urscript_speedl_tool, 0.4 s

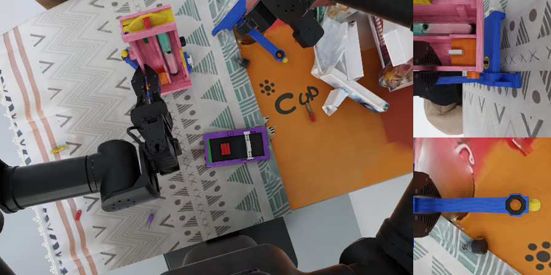R 113 755 310, -19 97 17, -65 0 -76, 20. L -146 668 158, -23 48 85, -97 0 -26, 7. Camera 808, 1 100 -1, 100 -1 0

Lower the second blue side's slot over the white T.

speedl(in_tool([-0.012, 0.054, -0.077, -0.24, 0.16, 0.63]), a=5) # right
rq_move(255) # right
speedl(in_tool([0.000, 0.000, 0.000, 0.00, 0.00, 0.00]), a=5) # left
rq_move(255) # left
